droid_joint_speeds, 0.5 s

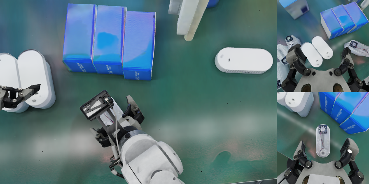R joints -85 -92 43 -114 -95 -2 72, 309 119 126, 46 51 -73, 74 -67 0, 120. L joints 110 -80 -123 -133 52 -29 -61, 352 357 197, 78 -19 -60, -24 -97 0, 120. Camera 220 30 913, 20 4 -98, 20 -98 0

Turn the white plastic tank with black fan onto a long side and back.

[-0.06, 0.07, 0.01, 0.10, 0.01, 0.00, -0.10, 0.00, 0.00, 0.00, 0.00, 0.00, 0.00, 0.00, 0.00, 0.00]
